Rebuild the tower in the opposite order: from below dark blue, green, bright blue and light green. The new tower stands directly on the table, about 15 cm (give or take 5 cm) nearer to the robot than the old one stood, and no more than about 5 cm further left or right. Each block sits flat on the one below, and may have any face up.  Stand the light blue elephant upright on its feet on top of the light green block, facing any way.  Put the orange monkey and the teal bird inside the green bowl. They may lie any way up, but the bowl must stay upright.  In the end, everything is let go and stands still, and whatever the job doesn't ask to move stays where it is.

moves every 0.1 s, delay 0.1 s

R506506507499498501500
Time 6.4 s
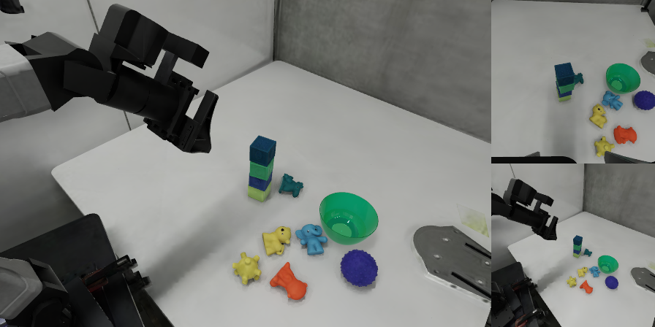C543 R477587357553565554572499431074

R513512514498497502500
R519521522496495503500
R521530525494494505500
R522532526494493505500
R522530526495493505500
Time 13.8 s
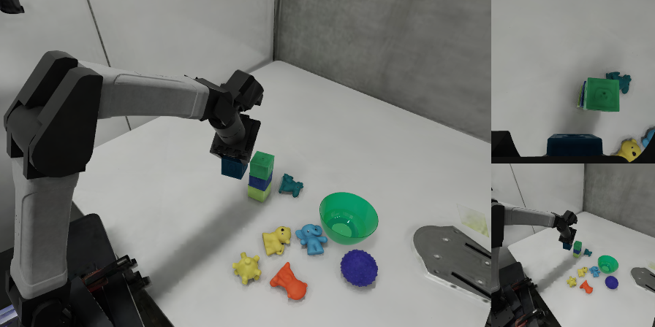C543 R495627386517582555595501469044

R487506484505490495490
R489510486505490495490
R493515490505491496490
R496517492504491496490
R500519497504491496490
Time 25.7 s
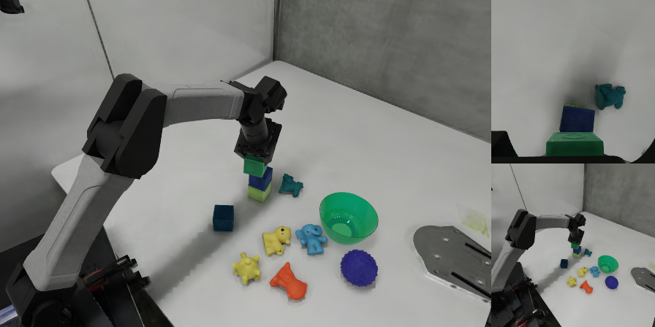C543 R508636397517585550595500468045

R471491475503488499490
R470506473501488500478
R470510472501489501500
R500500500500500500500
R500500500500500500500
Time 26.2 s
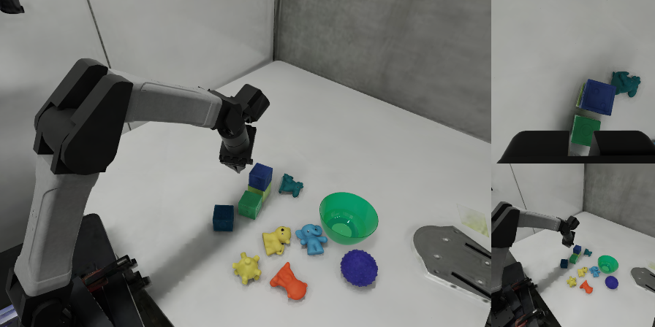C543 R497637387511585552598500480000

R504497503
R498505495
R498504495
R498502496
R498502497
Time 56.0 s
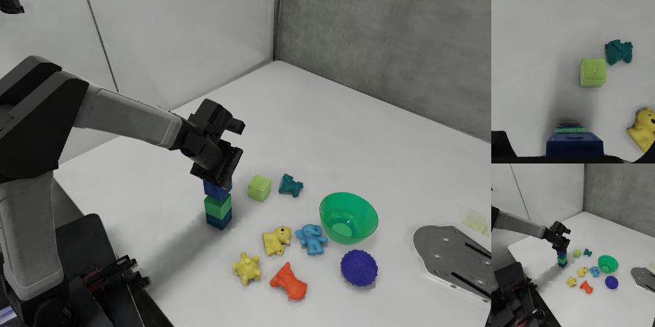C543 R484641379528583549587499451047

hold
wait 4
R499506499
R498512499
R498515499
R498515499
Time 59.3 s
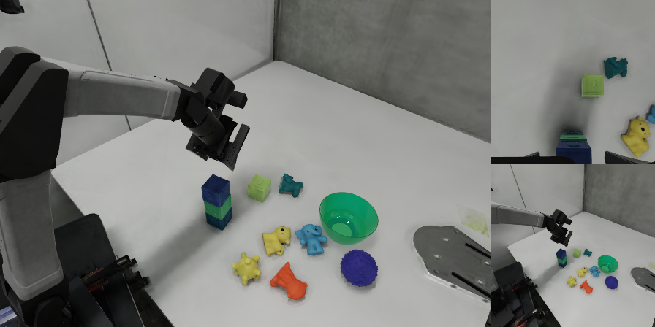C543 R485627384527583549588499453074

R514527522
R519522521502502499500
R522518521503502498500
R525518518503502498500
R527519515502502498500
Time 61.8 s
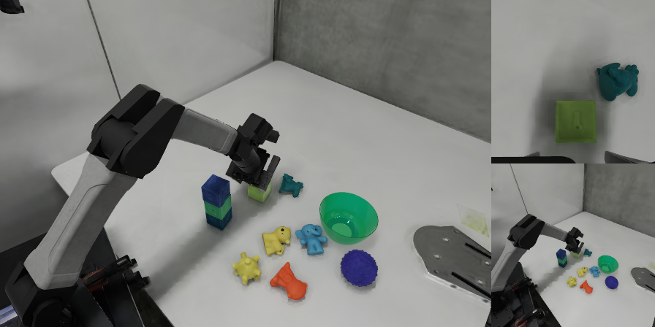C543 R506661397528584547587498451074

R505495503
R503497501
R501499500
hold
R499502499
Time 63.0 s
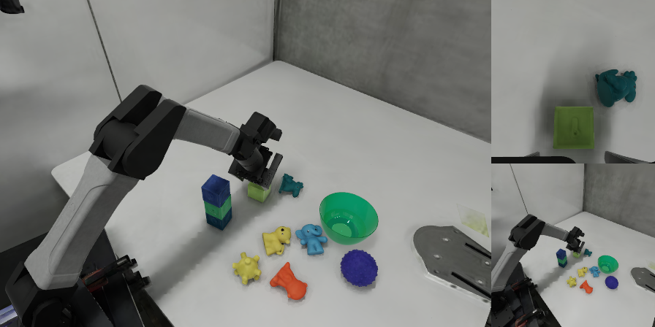C543 R508660398528583549587500451074

R509526515
R508531516
R506526514
R505519511
R503508508
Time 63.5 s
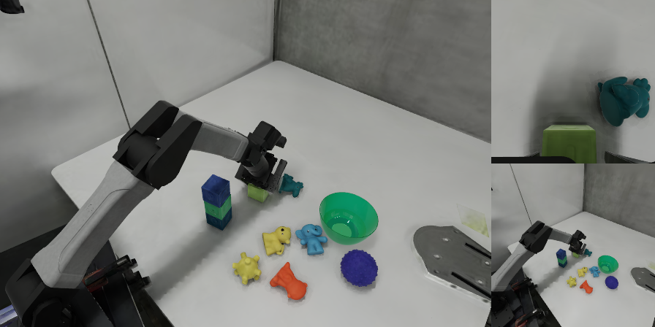C543 R512670403527583548587500451074

R501501506
R499498504501501499487
R498498503500501499487
R498499503
R498499503
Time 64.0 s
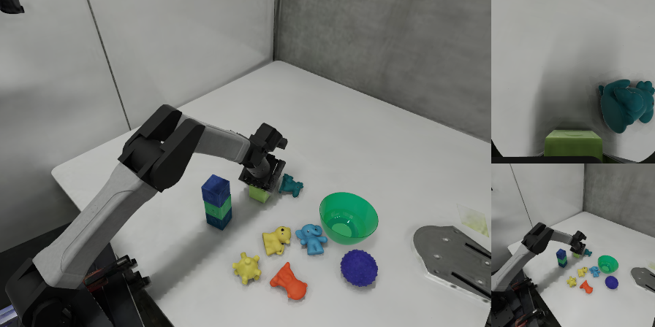C543 R513673404527583549587500451061

R498499503
R498499503
R499499501
hold
R501499500500501500460
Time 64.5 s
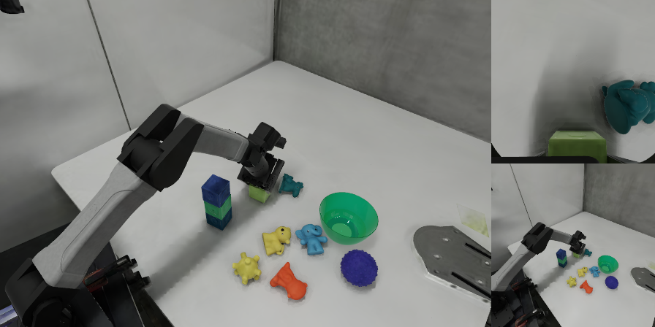C543 R512673405527583549587500451061

R500499499500500500460
R500499500500500500460
R500499499500500500460
R500499499500500500460
R500499499500500500460
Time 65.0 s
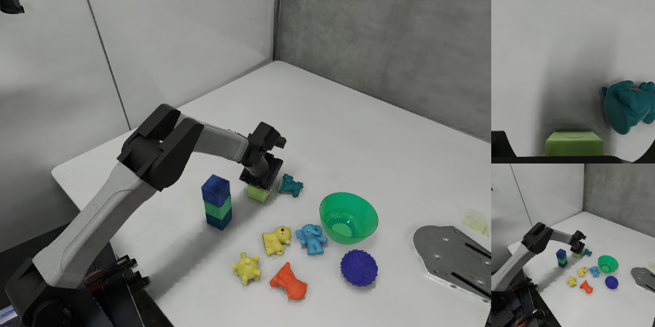C543 R512673405528583548587500451047

R500484499
R500470499
R498447497
R499424499
R504429505505500495490
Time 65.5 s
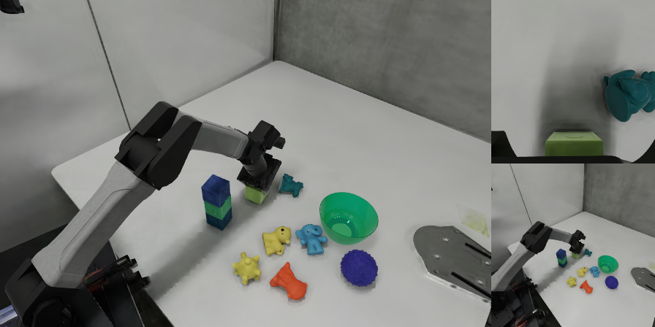C543 R510670402524586544587501451047

R502422503506500494490
R492426494504500497490
R481427484
R478424483502500498490
R473424480503499497490
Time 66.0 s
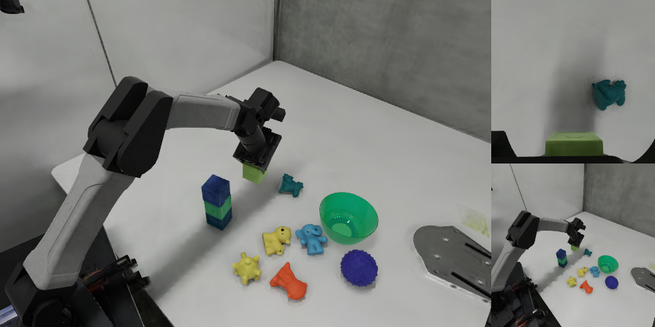C543 R507644399526585546587500451047

R470426478503500497490
R467430474
R467434473
R467440472
R467444472
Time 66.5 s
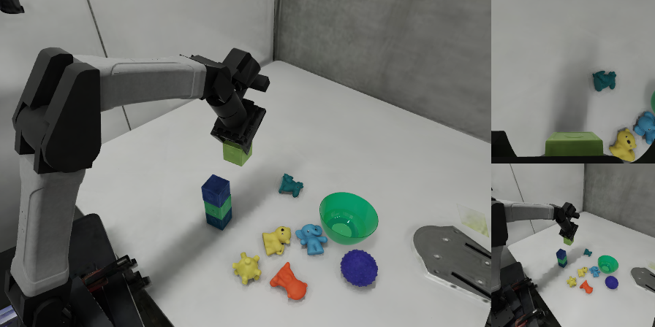C543 R495618389527584547587500451047

R468466473
R470485475
R478512481
R487526489
R493521493
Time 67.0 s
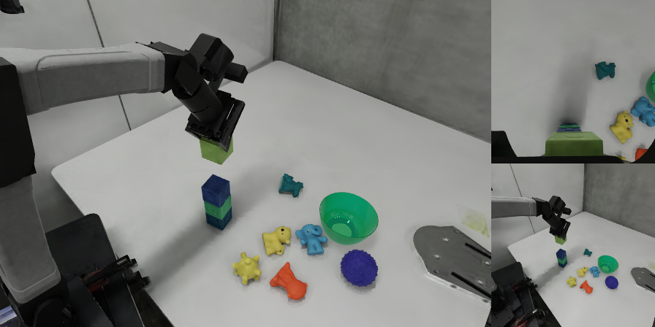C543 R485611380528583549587499451047

R494518494
R498514499
R497516498501499500490
R496513497
R497511498
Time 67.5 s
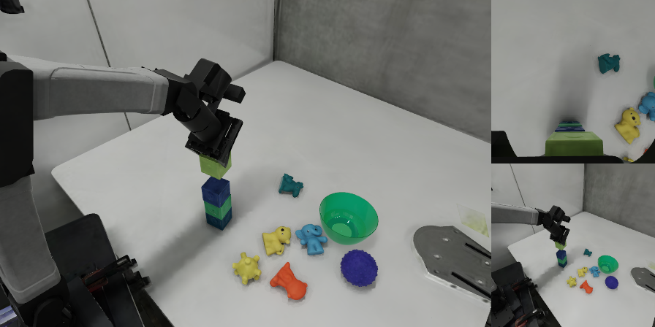C543 R483621379528583548587499451047

R498511498
R498512498
R498513498
R498513498
R498514498
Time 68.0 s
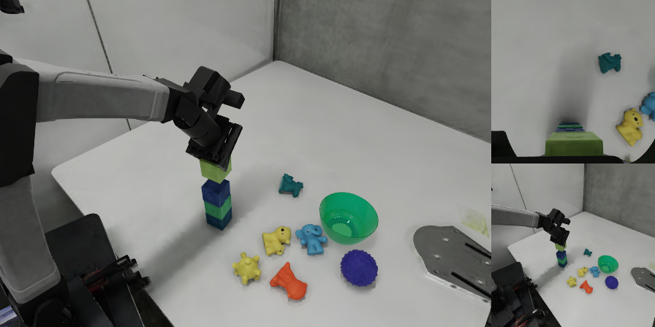C543 R484623379529582549587499451047

R498516497
R497514497
R497512497
R498509497
R498507498
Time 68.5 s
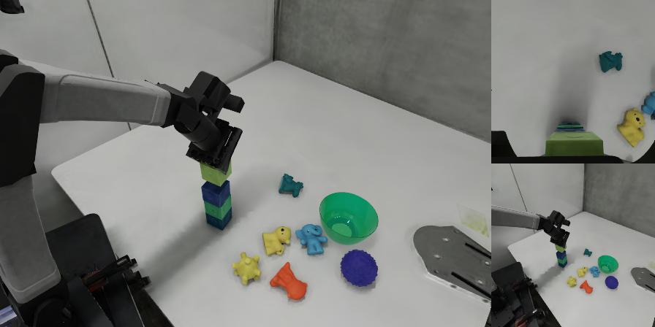C543 R483626379529582549587499451047

R498508498
R498508498
R498507498
R499504498
hold
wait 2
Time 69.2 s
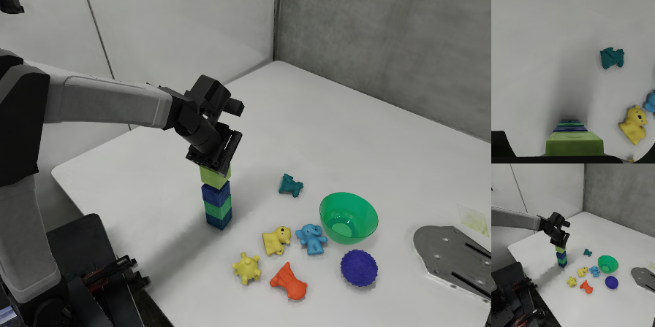C543 R483628378528583548587499451048

hold
R498506501
R496513502500498500490
R496516500
R495516500
R496509501
R497503502
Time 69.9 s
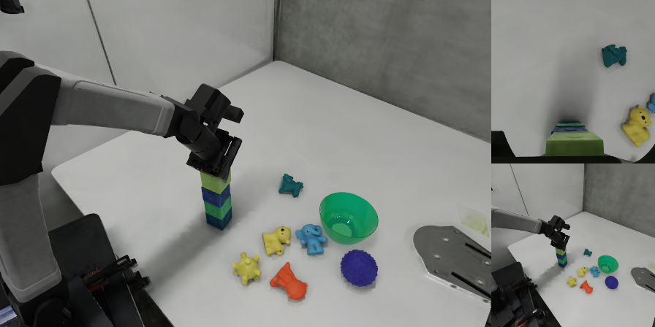C543 R483632378528583548587499451048

R497500502
R497501502
R497500502
R497501502
R498500501
R499501501500500500527
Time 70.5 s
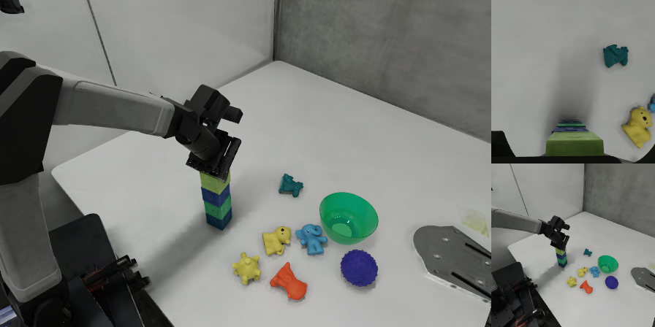C543 R483633378528583549588499452048

R499501500500500500527
R499500500500500500525
R500500499500500500505
hold
hold
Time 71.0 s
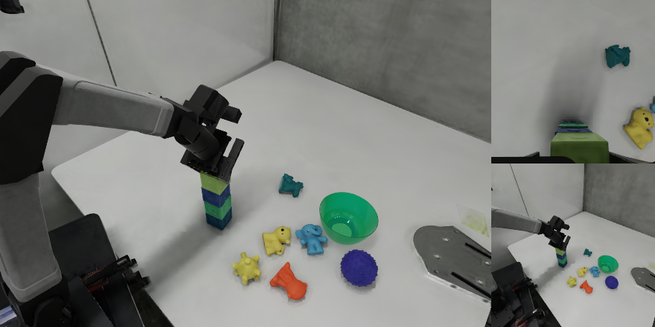C543 R482633378527583549588499453075

hold
R502484501501503501500
R504469502502506501500
R514461515505512502500
R528454531511517500500
R526465528510515499500
R523487524507516502500
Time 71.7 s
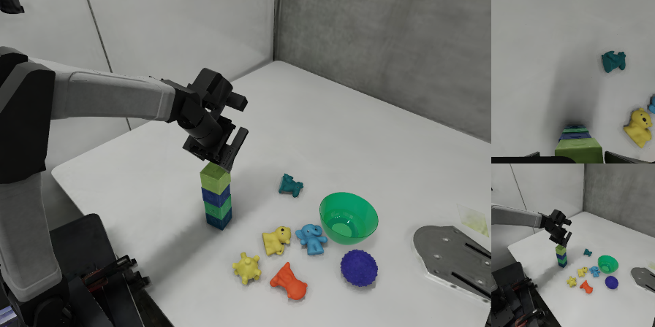C543 R484624383528582550584504446074

R524503524505518505500
R532506528506521505500
R537503529507523504500
R542500526509523503500
R547499523510524502500
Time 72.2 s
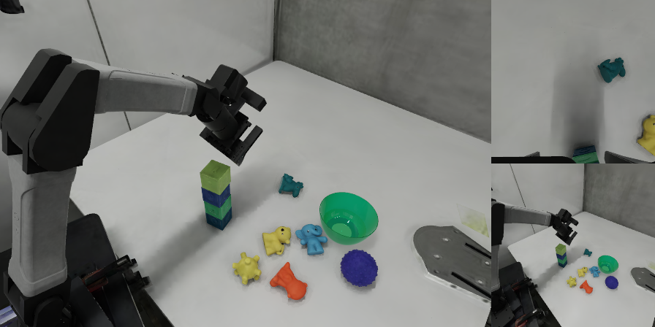C543 R491628394531581549572514432074

R550500516509525503500
R551502512508524503500
R551503509508524503500
R550505506508523503500
R547511506508523503500
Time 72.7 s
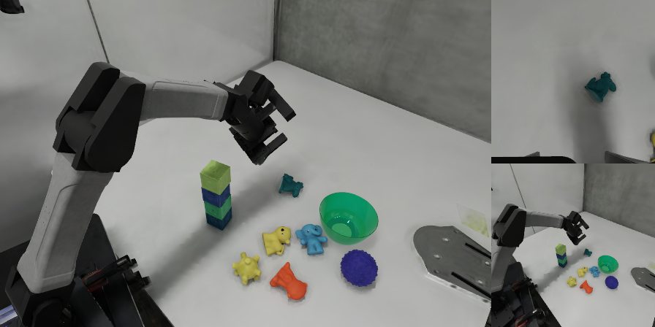C543 R507633401539579547550524417074

R544516506508523503500
R539522507508522503500
R535524508508521503500
R527514505506516502500
R524512505506515501500
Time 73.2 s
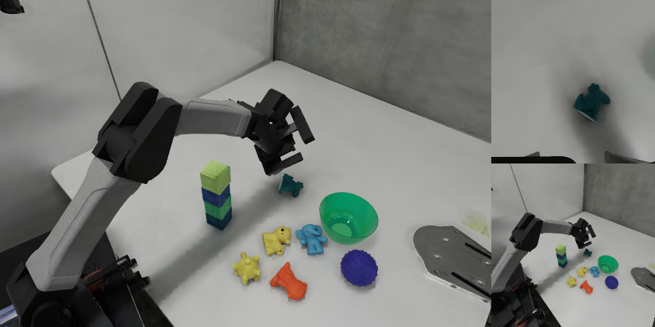C543 R519645404544579543528533410074

R523508506506514500500
R523508506506513499500
R520508503504512500500
R519507501503510499500
R519504501503509499500
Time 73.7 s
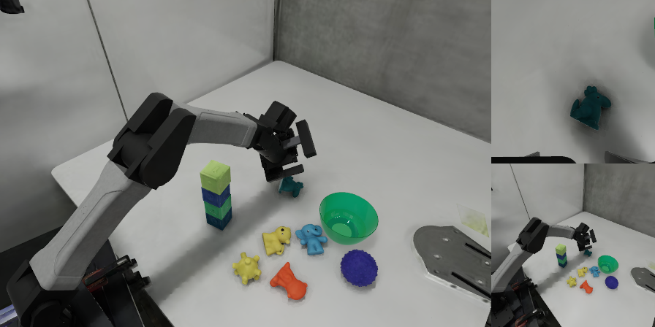C543 R522652406546578542517538409074

R518502502503509498500
R518500502503508498500
R517500501502508498500
R517501501502507498500
R517501501502507498500
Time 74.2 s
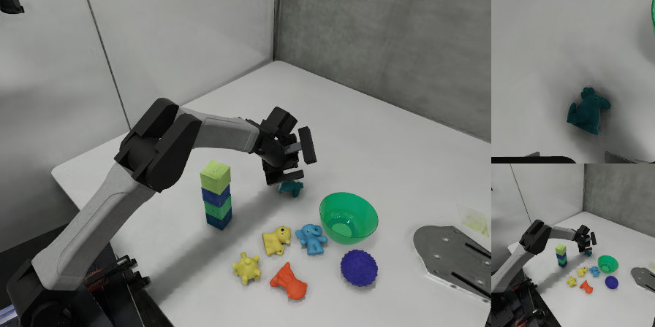C543 R523656407547578540511540409074

R516499501502507498500
R515497500502506497500
R514494500502505497500
R513493499501504497500
R512495498501504498500
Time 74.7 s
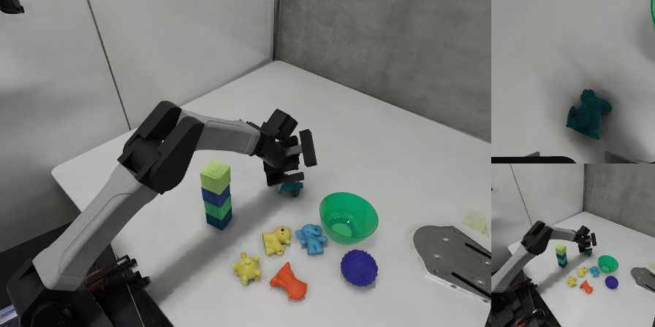C543 R524658408548578540508541409074

R512495498501504498500
R511495498500503498500
R508497499
R503499499
R499502499
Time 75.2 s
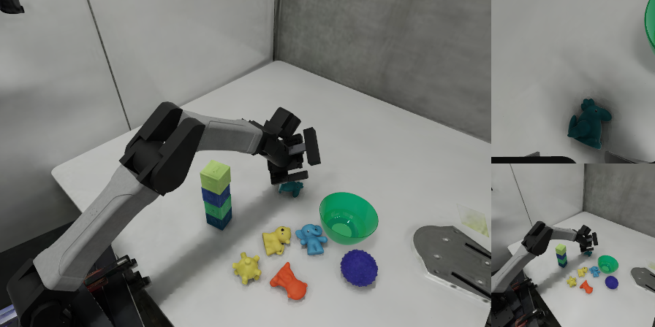C543 R528656408552576539507542410074

R497503499
R498503500
R498502500
hold
hold
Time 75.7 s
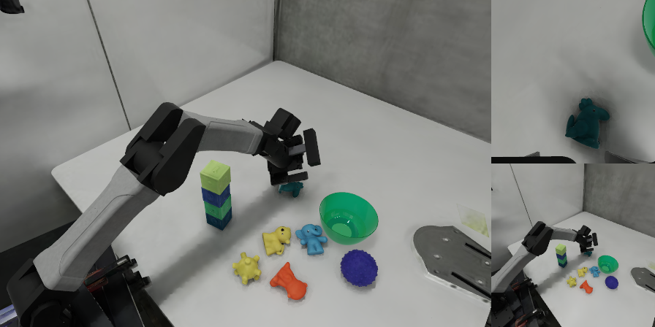C543 R528657408551577538506541409074

hold
R503510503
R507520504499500499500
R511532505
R513537505497499499500
R512530504
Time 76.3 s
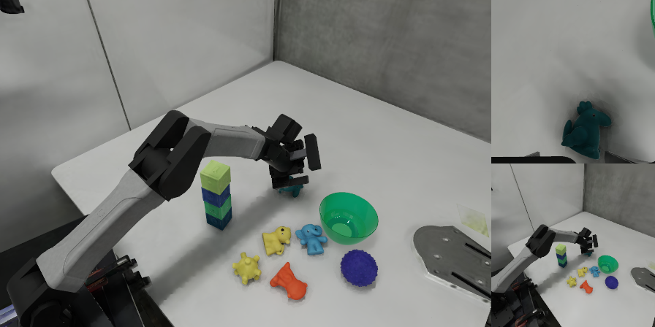C543 R530664409551577538506541409074

R510521503
R508507502
R507498501
R506495500500499498486
R505495499500499498486
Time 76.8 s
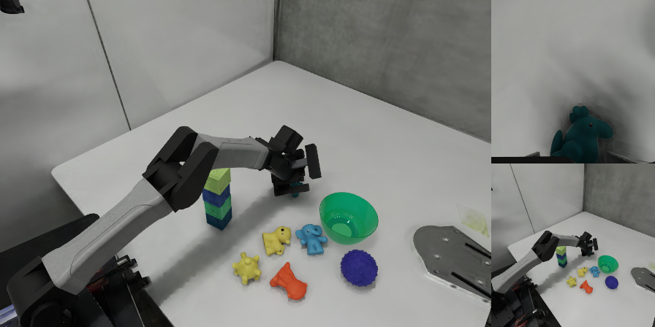C543 R531672411551578537506540408074

R504497499
R503498498
R503498499
R502498499
R502498500
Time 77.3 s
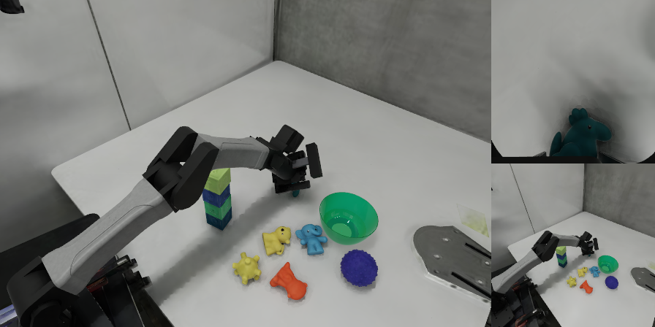C543 R532672410552577537507539408060

R501498501
R501498501501500500460
R501498501501500500460
R500500499500501500460
R499500500500500500460
